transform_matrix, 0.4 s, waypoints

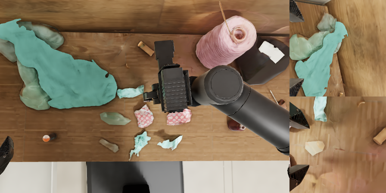R 351 -93 44, 0 -1 -100, 9 -100 1, 75. L 270 341 208, 79 -20 -58, -26 -96 -4, 108. Camera 306 -3 708, 7 -4 -100, -1 -100 4
right matrix: 0.996 0.089 -0.004 0.351 0.089 -0.996 -0.011 -0.093 -0.005 0.011 -1.000 0.044; gripper: 0.075
left matrix: 0.551 -0.264 0.792 0.270 -0.181 -0.964 -0.195 0.341 0.815 -0.036 -0.579 0.208; gripper: 0.108

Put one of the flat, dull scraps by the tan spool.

right matrix: 0.996 0.087 0.005 0.356 0.087 -0.996 -0.003 -0.093 0.005 0.004 -1.000 0.030; gripper: 0.056
